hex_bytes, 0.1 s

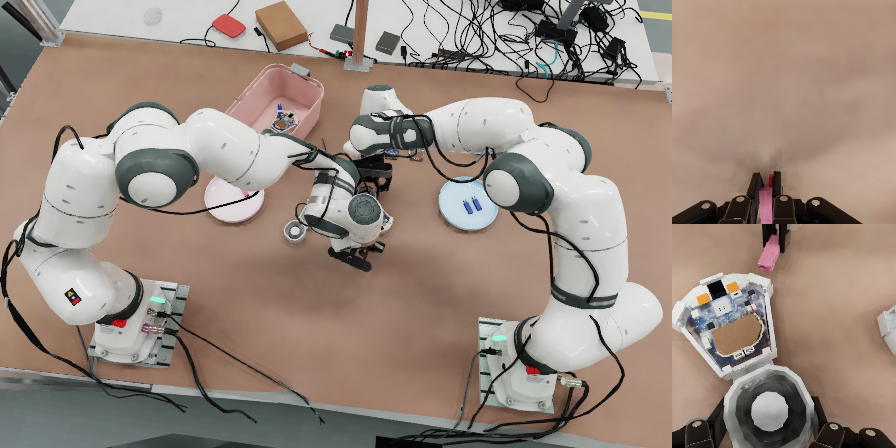R 112 1106 588, -5 89 -45, -100 0 10, 66. L 95 1099 420, 7 99 13, -90 0 43, 14. Camera 1122, 1 91 41, 100 -2 0

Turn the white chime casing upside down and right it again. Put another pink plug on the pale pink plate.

800800800800800800B448057FF7FA800800800FFE
